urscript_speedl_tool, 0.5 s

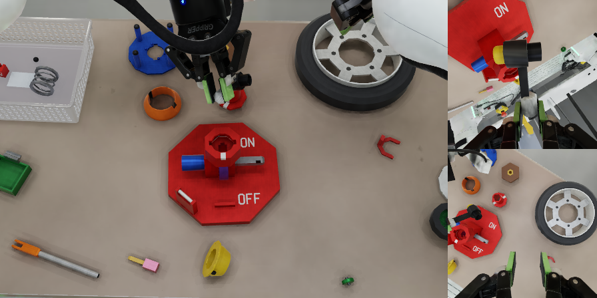R 178 551 501, -18 94 31, 86 0 51, 33. L -12 650 443, 23 73 -65, 88 -44 -18, 20. Camera 861, -1 88 47, 100 1 0

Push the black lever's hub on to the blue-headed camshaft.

speedl(in_tool([0.014, -0.112, 0.101, 0.32, 0.28, -0.88]), a=5) # right
rq_move(151) # right
speedl(in_tool([-0.005, -0.003, -0.008, -0.03, -0.03, -0.02]), a=5) # left
rq_move(254) # left
